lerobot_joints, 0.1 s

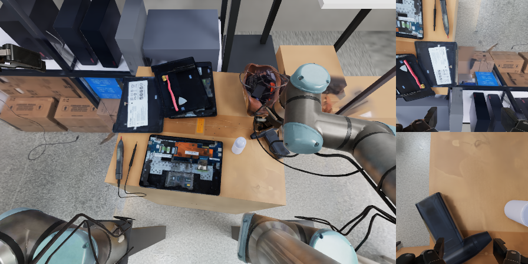R joints 77 -99 137 -128 -90 -8, 366 -252 86, 0 0 -100, 7 100 0, 70. L joints 73 -127 112 -103 -81 -16, 375 372 420, 48 2 -88, -1 100 2, 88. Camera 76 0 759, 40 0 -92, 0 -100 0
{"right_j1.pos": 77.4, "right_j2.pos": -98.8, "right_j3.pos": 136.6, "right_j4.pos": -128.1, "right_j5.pos": -90.1, "right_j6.pos": -8.4, "right_grip.pos": 80, "left_j1.pos": 72.8, "left_j2.pos": -126.7, "left_j3.pos": 112.5, "left_j4.pos": -103.2, "left_j5.pos": -80.7, "left_j6.pos": -15.6, "left_grip.pos": 100}

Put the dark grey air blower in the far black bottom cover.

{"right_j1.pos": 73.7, "right_j2.pos": -96.5, "right_j3.pos": 137.8, "right_j4.pos": -131.1, "right_j5.pos": -90.2, "right_j6.pos": -28.1, "right_grip.pos": 79, "left_j1.pos": 72.8, "left_j2.pos": -126.7, "left_j3.pos": 112.5, "left_j4.pos": -103.2, "left_j5.pos": -80.7, "left_j6.pos": -15.6, "left_grip.pos": 100}
